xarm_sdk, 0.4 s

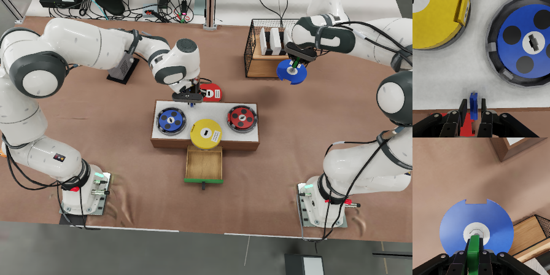R 522 -391 231, 0 0 -100, 42 91 0, 14. L 358 72 133, -1 1 -100, 1 100 1, 26. Camera -248 -16 1116, 40 1 -92, 5 -100 1
right.set_servo_cartesian([521.6, -390.9, 230.6, 179.8, -0.2, 154.9])
right.set_gripper_position(129)
left.set_servo_cartesian([357.9, 72.3, 132.7, 179.3, -0.8, 179.7])
left.set_gripper_position(248)

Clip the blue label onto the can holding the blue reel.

right.set_servo_cartesian([521.5, -390.8, 230.6, 179.8, -0.3, 155.0])
right.set_gripper_position(1)
left.set_servo_cartesian([361.0, 71.5, 132.3, 179.7, -0.2, 180.2])
left.set_gripper_position(245)
